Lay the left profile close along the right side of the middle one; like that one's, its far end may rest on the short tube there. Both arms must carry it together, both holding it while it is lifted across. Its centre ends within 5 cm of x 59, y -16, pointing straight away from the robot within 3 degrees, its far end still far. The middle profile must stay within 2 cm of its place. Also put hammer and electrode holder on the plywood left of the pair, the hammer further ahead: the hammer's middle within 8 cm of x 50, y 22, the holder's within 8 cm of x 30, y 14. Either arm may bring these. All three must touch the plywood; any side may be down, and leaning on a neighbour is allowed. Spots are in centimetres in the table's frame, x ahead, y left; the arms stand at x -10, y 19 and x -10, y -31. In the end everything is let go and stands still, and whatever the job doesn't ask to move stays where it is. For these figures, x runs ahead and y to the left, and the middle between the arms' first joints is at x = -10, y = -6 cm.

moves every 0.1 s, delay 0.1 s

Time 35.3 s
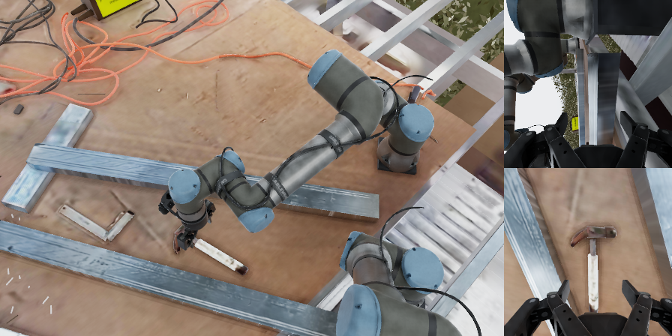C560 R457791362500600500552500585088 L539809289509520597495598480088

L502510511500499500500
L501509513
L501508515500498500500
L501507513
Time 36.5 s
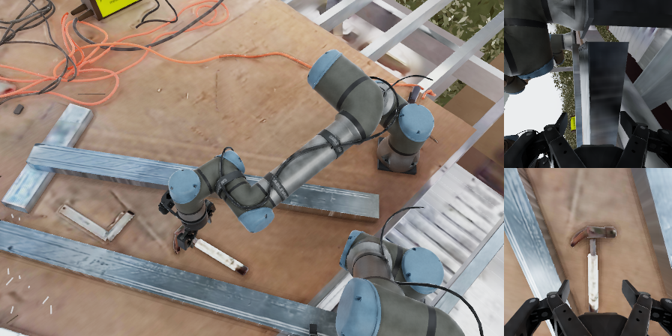C560 R457791362500600500552500585088 L540815303507520598495598480088

L500501506
hold
L499500500500500500460
L500500500500500500460
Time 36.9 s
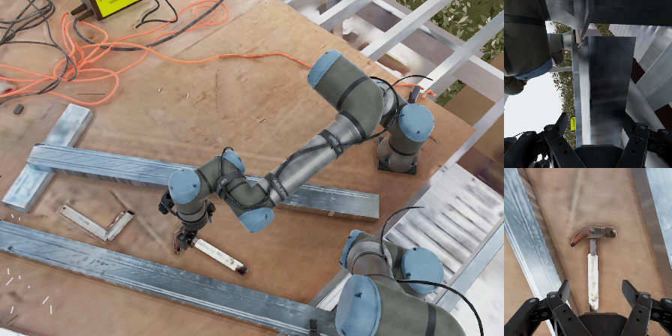C560 R457791362500600500552500585088 L540815304507520598495598480087

L500500500500500500460
L500500500500500500460
L500499500500500500460
L500499500500500500460
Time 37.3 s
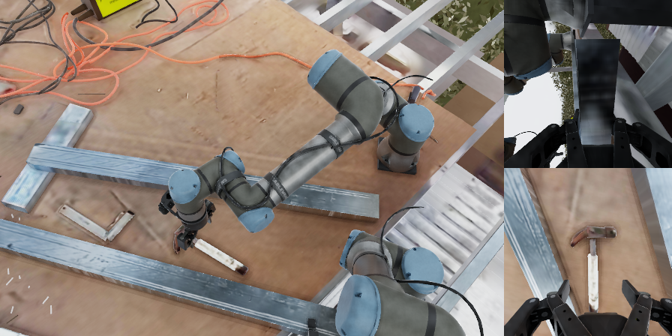C560 R457791362500600500552500585088 L540815304507520598495598480046

L500500500500500500460
L500500500500500500460
hold
hold
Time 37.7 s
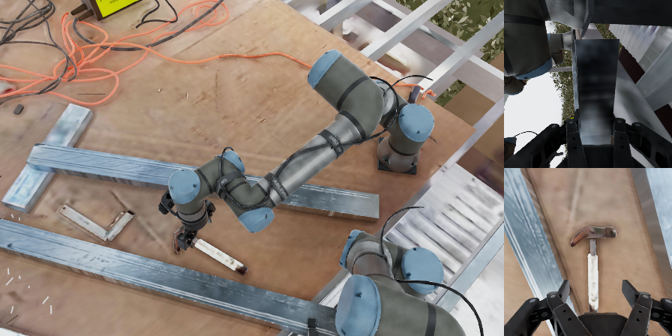C560 R457791362500600500552500585088 L540815304507520598495598480046

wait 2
L499495497496501501490
L498490494493501501490
L497486492490501502490
L498487493491501502460
L498489492487501503460
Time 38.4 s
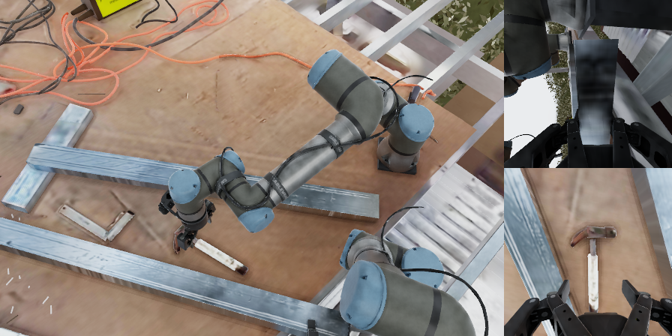C560 R457791362500600500552500585088 L539811302508530595493595470044

L498491491483502505460
L498493492480502506490
L498493494479502506490
L499494497479502506490
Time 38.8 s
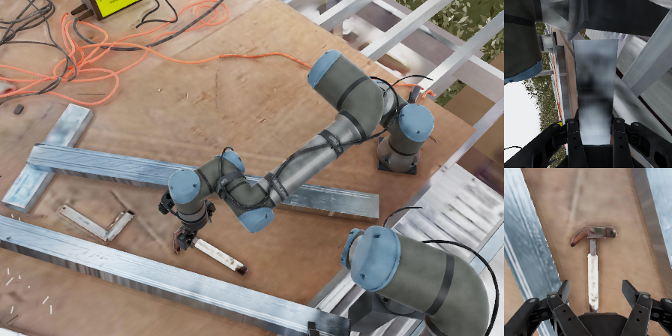C560 R457791362500600500552500585088 L539809299507551586486586450044

L500494498479501506490
L501495499480501506490
L501496500480501506490
L501497501479501506490
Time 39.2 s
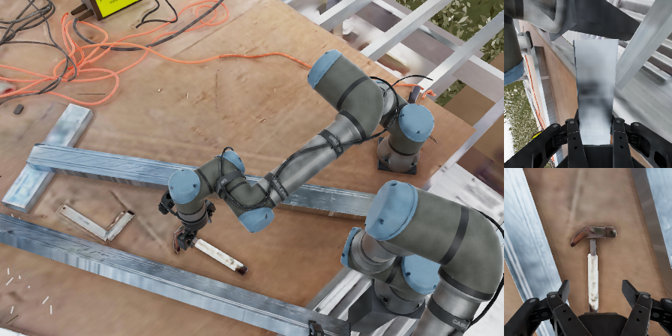C560 R457791362500600500552500585088 L539807298504572570480569430044

L501497502479501506490
L501498503479501506490
L501498504480501506490
L502499505480501507490
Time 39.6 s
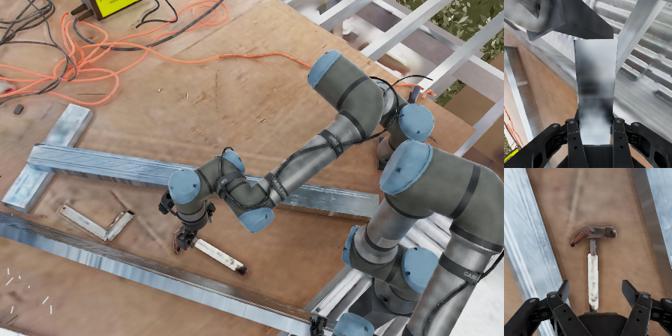C560 R457791362500600500552500585088 L539806299499587549475547415044

L502499504480501507490
L502501504481501506490
L501501504484500505490
L501501504487500504490
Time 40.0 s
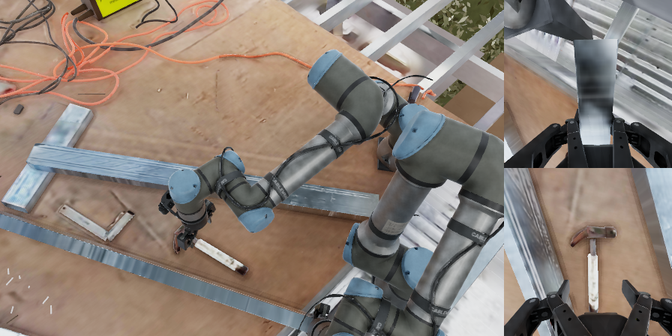C560 R457791362500600500552500585088 L540806301492596527471524407044

L500500502491500503490
L500500502493500502490
L500501502493500502490
L501501503493500503490
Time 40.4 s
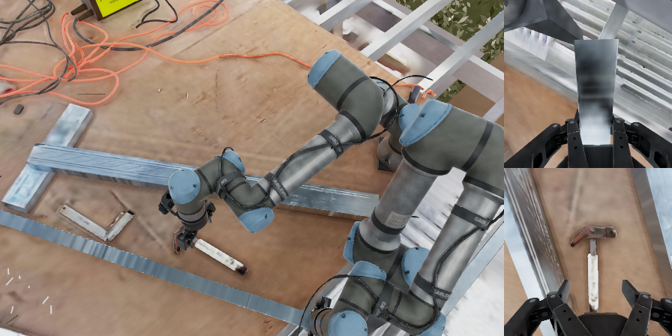C560 R457791362500600500552500585088 L540806303489598518471514405044

L501501502493500503490
L501500501494500502490
L500500501494500502490
L500500501495500501490
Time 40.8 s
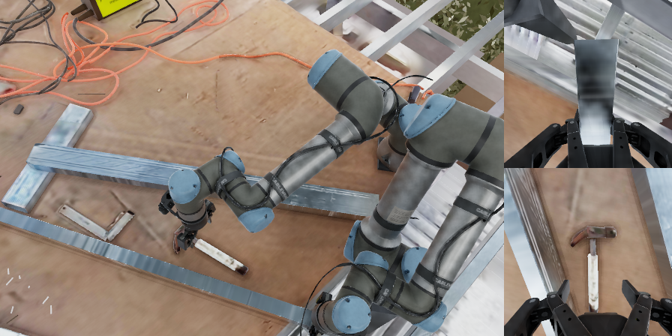C560 R457791362500600500552500585088 L541807303487599510470506405044

L500500501495500502490
L500500501495500501490
L500499501495500502490
L500499501495500502490
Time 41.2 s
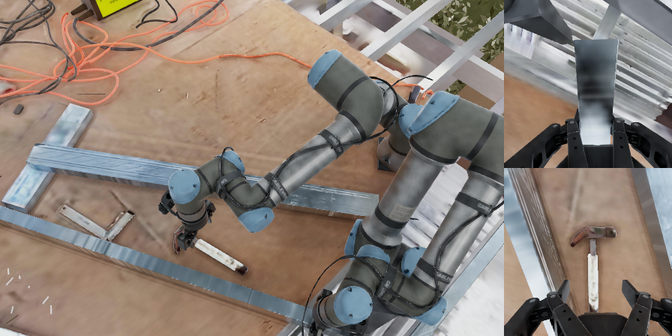C560 R457791362500600500552500585088 L541807304485599504470500405044

L500499501495500502490
L500499501495500502490
L500499501495500501490
L500498501494500502490
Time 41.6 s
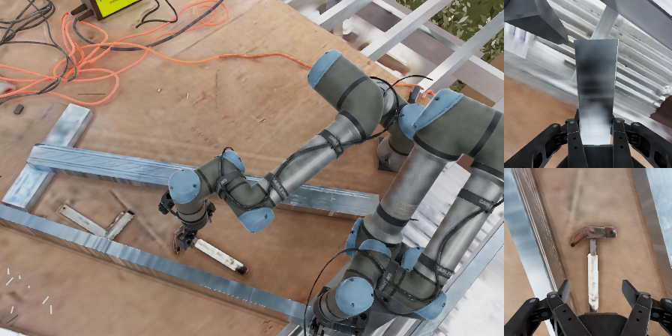C560 R457791362500600500552500585088 L541806305483599499470494405044

L500499501495500501490
L499499500497500501490
hold
hold
